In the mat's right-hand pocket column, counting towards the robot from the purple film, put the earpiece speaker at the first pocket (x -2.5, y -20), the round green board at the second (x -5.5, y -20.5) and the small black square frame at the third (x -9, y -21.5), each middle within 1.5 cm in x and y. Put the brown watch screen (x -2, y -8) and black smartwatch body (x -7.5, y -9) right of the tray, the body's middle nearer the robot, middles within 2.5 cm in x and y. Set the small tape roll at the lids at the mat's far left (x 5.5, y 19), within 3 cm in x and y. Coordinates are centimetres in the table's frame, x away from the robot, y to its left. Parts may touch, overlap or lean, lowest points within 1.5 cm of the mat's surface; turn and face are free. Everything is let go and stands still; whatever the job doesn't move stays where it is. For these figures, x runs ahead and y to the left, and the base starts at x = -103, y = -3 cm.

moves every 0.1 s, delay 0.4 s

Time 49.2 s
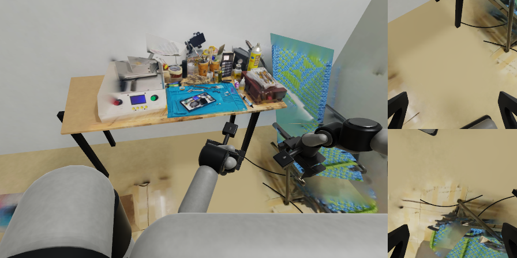C545 R584633334499600499460500591089e621544260 L529636352529574561590500457089e478610254

B520498504
B519498505
B519498505
B519498505
B519498505
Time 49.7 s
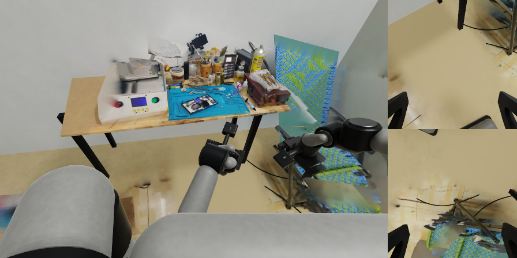C545 R586633336499600499458500591089e623544262 L530636354528574561591500458089e481610254

B519497504
B519497504
B519497504
B520498505
B520498505
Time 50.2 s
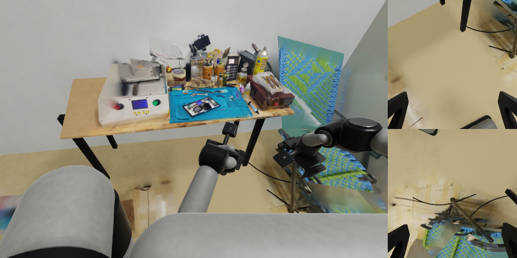C545 R592630336499600499458500591089e630541262 L536633353528574561591500459089e487606254

B520498505
B519498505
B519498505
B519498505
B519498505
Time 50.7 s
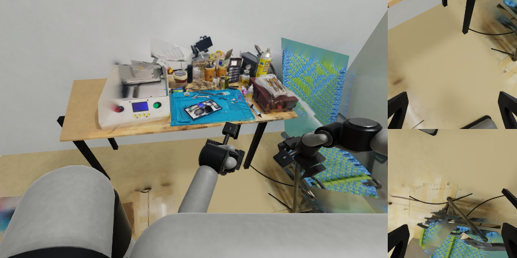C545 R583632334499600499460500592089e619543259 L527636353529574561590500456089e476609254

B519497505
B519497504
B519497504
B520498504
B520498505
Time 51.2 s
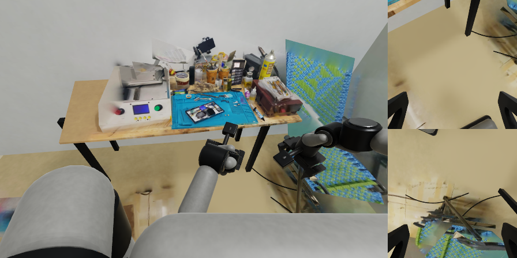C546 R583634330499600499459500591089e621544256 L528637348528574561591500458089e478610249

B520498505
B519498505
B519498505
B519498505
B519498504
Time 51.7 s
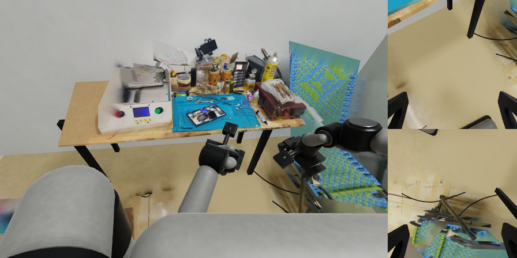C545 R584633335499600499460500591089e621544261 L528636354529574561590500457089e478609255

B519498505
B519498505
B519498505
B520498505
B520498504
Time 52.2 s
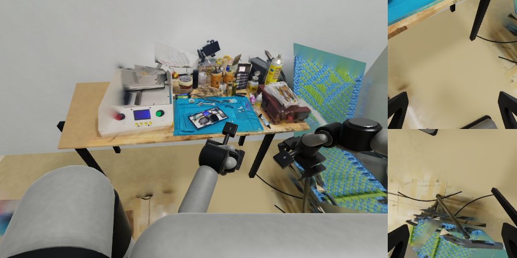C545 R589633335499600499460500592089e626544260 L534636353529574561590500457089e483609255

B520498504
B519498505
B519499505
B519499505
B519499505
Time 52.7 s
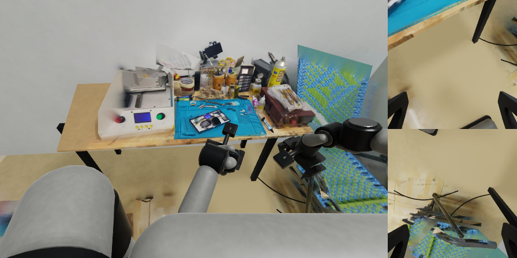C546 R585635333499600499460500591089e622546258 L530638351529574561590500457089e479611253

B519499505
B520499504
B520499504
B520499505
B520500505
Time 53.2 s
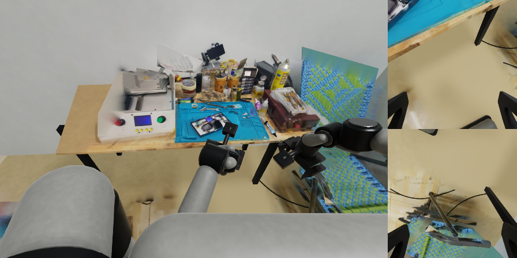C545 R585630336499600499459500591089e622540262 L530633355529574561590500457089e479606256

B519500505
B519500505
B519500504
B519500505
B520500504
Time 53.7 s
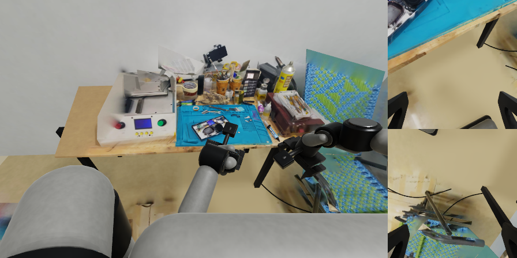C545 R585633335499600499459500591089e622544261 L530636353529574561590500457089e480609254

B520500505
B520500505
B519500505
B519499505
B519499504
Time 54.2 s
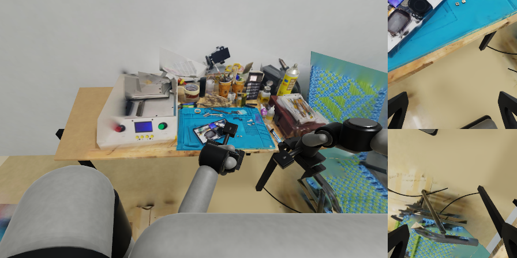C545 R587633334499600499458500591089e625543260 L531636352528574561591500458089e482609253

B519499504
B520500505
B520500505
B520500505
B520500505
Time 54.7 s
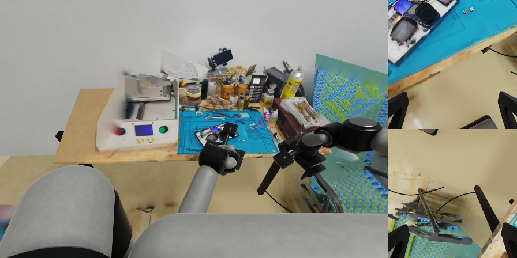C545 R585635330499600499460500592089e621546255 L529638349529574561590500456089e478611250

B519500505
B519500505
B519500504
B519500504
B520500505
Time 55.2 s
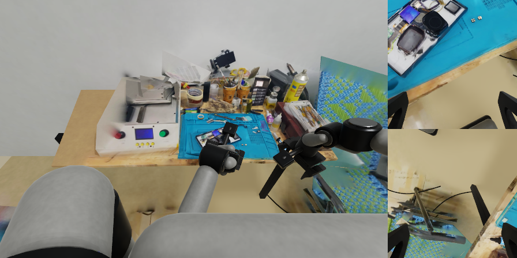C546 R583635330499600499460500592089e619546255 L527638349529574560590500456089e476612250

B520500505
B520499505
B520499505
B519499504
B519500504
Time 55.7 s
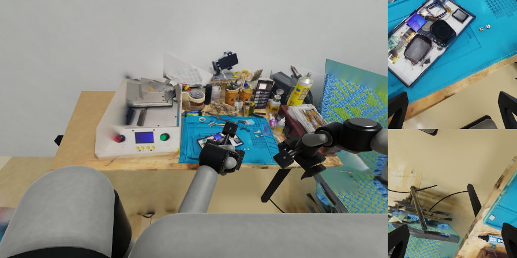C545 R583632336499600499459500591089e620543262 L527635355529574561590500457089e477608256

B519500505
B519500505
B520500505
B520500505
B520500505
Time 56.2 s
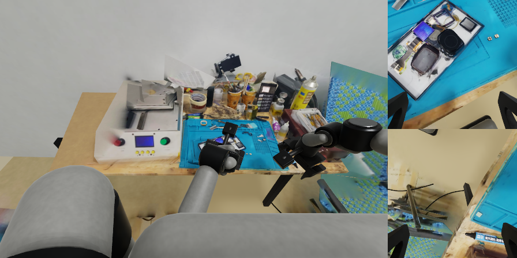C545 R585627332499600499460500592089e622538258 L530630351529574561590500457089e479604253

B520500504
B519500504
B519499504
B519499505
B519499505
